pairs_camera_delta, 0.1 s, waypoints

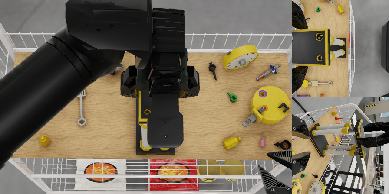R 225 123 850, -72 -45 53, 65 -71 27, 27. L 23 -4 837, -1 26 97, -100 -1 -1, 70. Camera 1025, 0 -35 -94

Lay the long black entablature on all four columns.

R: position x=+0 y=+0 z=+0 grip=-1 | L: position x=-1 y=+2 z=+7 rotation rx=+0.0 ry=+0.0 rz=+0.1 grip=-41
